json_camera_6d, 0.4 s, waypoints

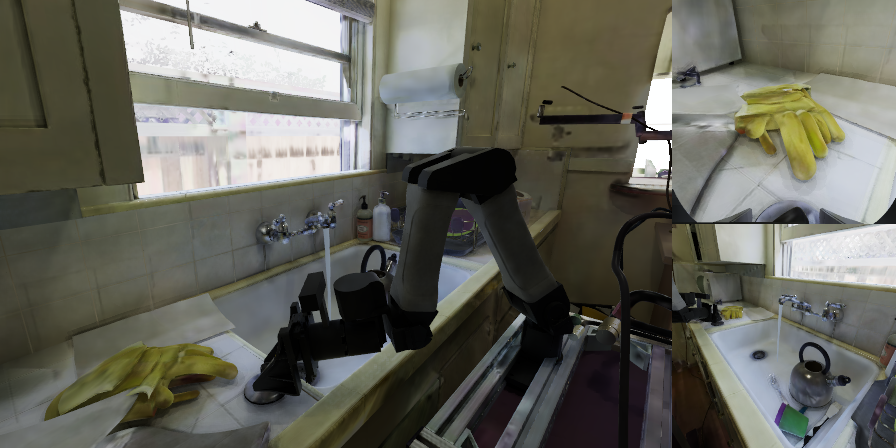R -114 245 540, -98 18 11, 7 -21 97, 58. Camera 408, 0 -97 -25
{"arm": {"position": [-0.114, 0.245, 0.540], "rotation": [-0.202, -0.960, -0.193, 0.073, -0.211, 0.975], "gripper": 0.058}}

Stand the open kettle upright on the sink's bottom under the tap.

{"arm": {"position": [-0.088, 0.164, 0.517], "rotation": [-0.199, -0.960, -0.196, 0.072, -0.214, 0.974], "gripper": 0.058}}
